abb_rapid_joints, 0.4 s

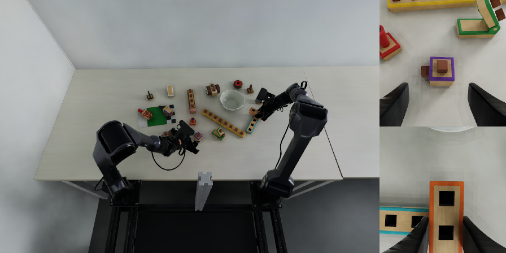R joints -15 125 -81 31 57 -98, 406 -334 39, 10 40 -91, 87 -47 -11, 31. L joints -54 102 -32 -17 -21 10, 249 15 53, 49 -49 -72, -70 -71 0, 62. Camera -170 16 934, 48 1 -88, 2 -100 0
T_ROB_R: MoveAbsJ [-15.4,124.8,-80.9,31.3,57.4,-97.5], vmax, fine, tool0;
T_ROB_R: g_MoveTo 31.1;
T_ROB_L: MoveAbsJ [-54.4,102.2,-31.7,-17.5,-21.1,9.5], vmax, fine, tool0;
T_ROB_L: g_MoveTo 62.2;

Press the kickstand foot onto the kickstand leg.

T_ROB_R: MoveAbsJ [-10.7,121.7,-74.5,25.4,47.6,-92.2], vmax, fine, tool0;
T_ROB_R: g_MoveTo 0.0;
T_ROB_L: g_MoveTo 62.5;
